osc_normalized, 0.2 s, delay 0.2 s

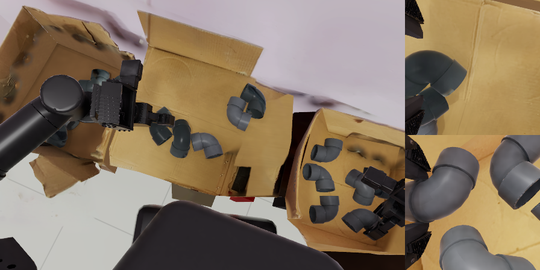R 150 -509 -29, -39 4 -92, 74 -58 -34, 58. L 375 195 76, 12 -21 -97, 1 -98 21, 81. Camera 161 28 864, 24 3 -97, 11 -99 0

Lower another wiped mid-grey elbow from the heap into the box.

[-0.001, -0.001, -0.027, -0.007, 0.002, -0.003, -0.72, 0.004, -0.003, -0.024, -0.002, -0.004, 0.000, 0.07]
